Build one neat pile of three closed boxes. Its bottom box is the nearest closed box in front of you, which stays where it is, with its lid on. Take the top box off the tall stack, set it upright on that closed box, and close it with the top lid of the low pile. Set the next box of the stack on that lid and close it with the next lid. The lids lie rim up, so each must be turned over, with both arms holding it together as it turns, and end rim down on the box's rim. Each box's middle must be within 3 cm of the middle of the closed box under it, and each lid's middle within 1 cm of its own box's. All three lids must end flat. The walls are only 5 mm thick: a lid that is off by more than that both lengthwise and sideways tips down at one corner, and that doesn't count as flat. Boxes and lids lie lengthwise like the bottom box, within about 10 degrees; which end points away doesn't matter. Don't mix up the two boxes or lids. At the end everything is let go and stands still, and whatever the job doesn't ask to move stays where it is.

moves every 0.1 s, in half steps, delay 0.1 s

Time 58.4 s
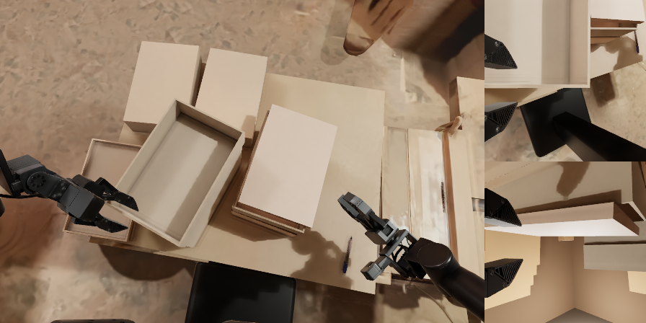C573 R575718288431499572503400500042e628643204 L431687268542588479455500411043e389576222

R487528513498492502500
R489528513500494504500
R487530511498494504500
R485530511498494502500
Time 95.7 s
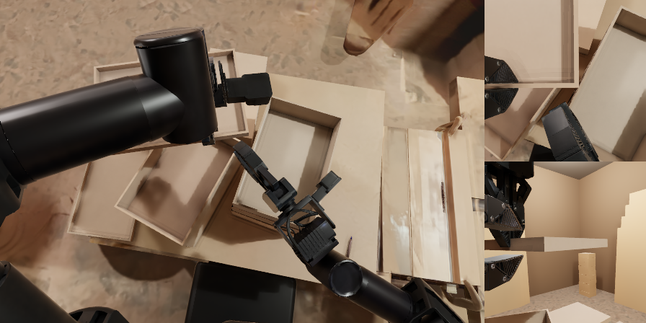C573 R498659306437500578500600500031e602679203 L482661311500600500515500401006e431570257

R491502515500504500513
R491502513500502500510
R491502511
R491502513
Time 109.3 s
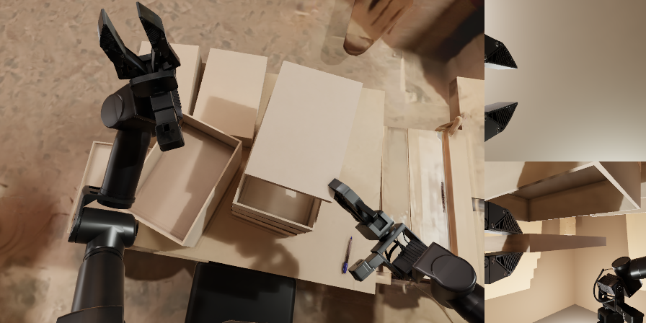C573 R558687287433499574500400499021e633631184 L460580325500400500596500527043e427667261

R499530430e500492474
R498512472e501498492
R498502494
hold
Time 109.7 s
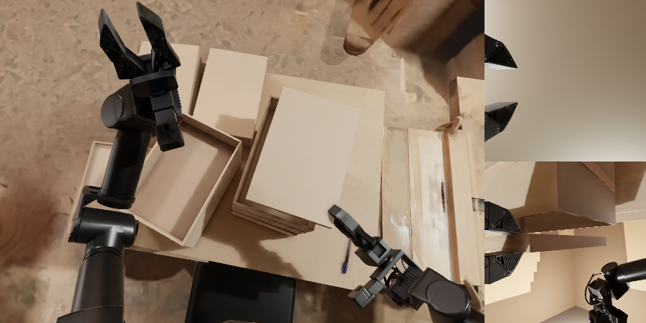C573 R558693275433500575502400501021e633630179 L460580325500400500596500527043e427667261

hold
hold
R496504496
R495510492
R493512489
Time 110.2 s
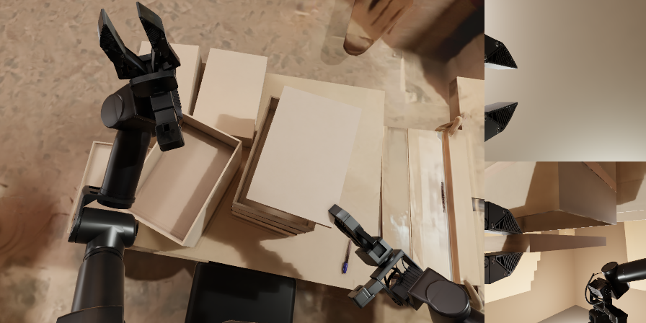C573 R558693275434499575502400500021e633630179 L460580325500400500596500527043e427667261

R491514489
R493512491
R493512491
R494510494
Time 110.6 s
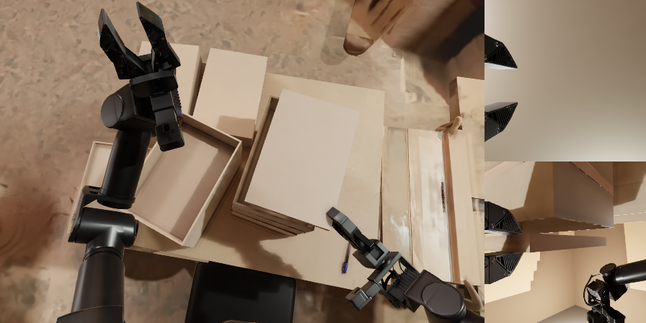C573 R557695274433499575502400500021e633631179 L460580325500400500596500527043e427667261

R494510494
R494510494
R494510494
R496510494
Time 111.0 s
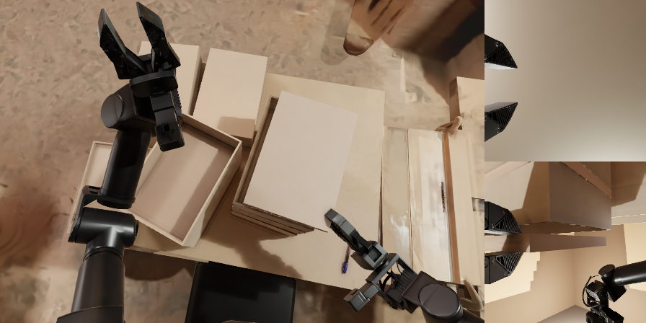C573 R557696273433499575502400500021e633631180 L460580325500400500596500527043e427667261

R496510494
R496512496
R496512498
R498512498
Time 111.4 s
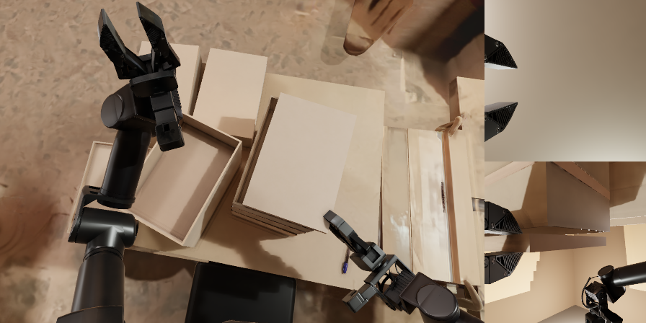C573 R556698272433499575502400500021e633632180 L460580325500400500596500527043e427667261

R498508498
R498508498
R498510498
R498512498
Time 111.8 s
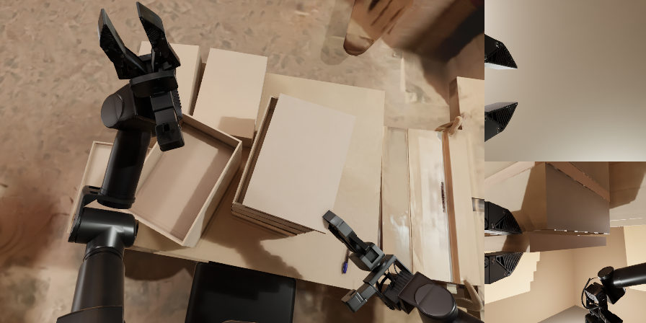C573 R556699272433499575502400500021e633633181 L460580325500400500596500527043e427667261

R500508498
R500504498
R500504498
R498504498
R498504498
R500504498
R500504498
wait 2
R498502498500500498514
R498502498500500498511
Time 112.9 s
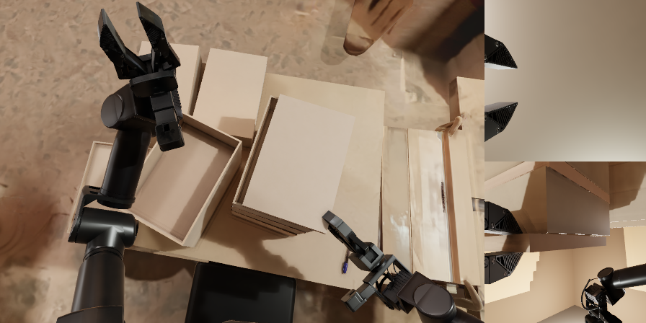C573 R556700272433499575502400500021e633633182 L460580325500400500596500527043e427667261

R500502500500500500509
hold
hold
hold
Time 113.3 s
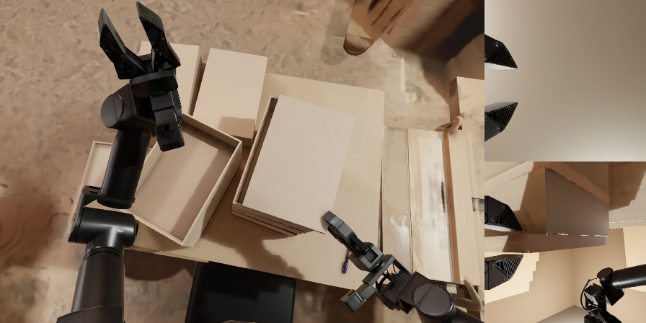C573 R556700272433499574502400500030e633633182 L460580325500400500596500527043e427667261

hold
R507500509
R513500519
R516498527
R516494529
R516496527
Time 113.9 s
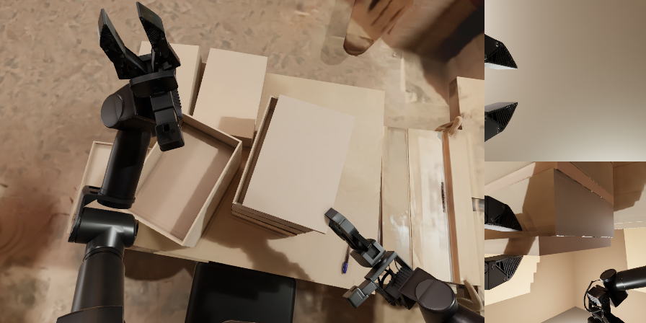C573 R558701275433500574502400501030e633634183 L460580325500400500596500527043e427667261

R516496527
R516494529
R518494529
R518494529
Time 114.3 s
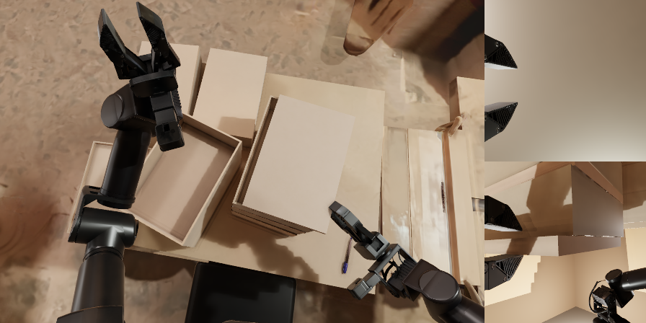C573 R561701279433500574502400501030e633634185 L460580325500400500596500527043e427667261

R518496529
R516494529
R516494529
R516494527
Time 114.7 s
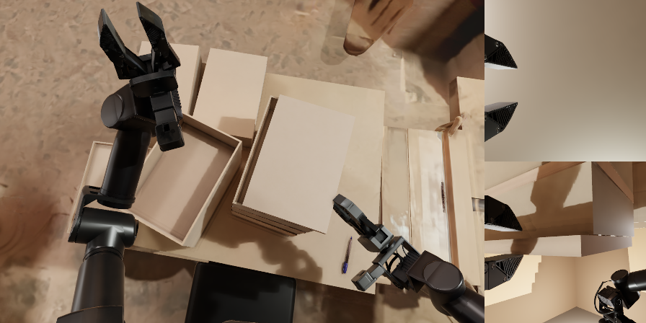C573 R565701284433500574502400501030e633635188 L460580325500400500596500527043e427667261

R516494527
R516494529
R518494529
R518496529
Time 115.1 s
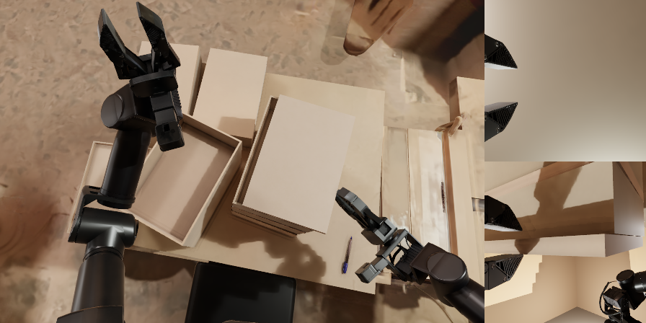C573 R568701289433500574501400501030e632636190 L460580325500400500596500527043e427667261

R516496529
R512498531
R508500531
R508502531
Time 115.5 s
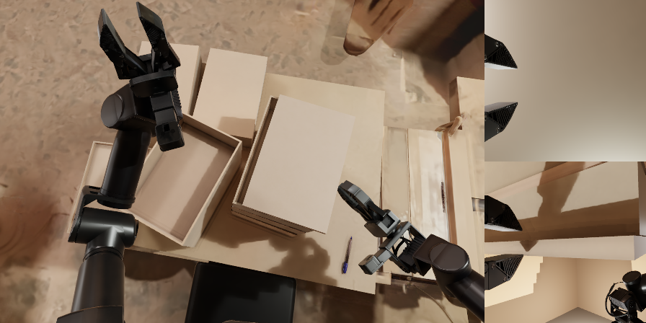C573 R571702294433500575501400501030e631637194 L460580325500400500596500527043e427667261

R508502531
R508502531
R508500531
R502500528
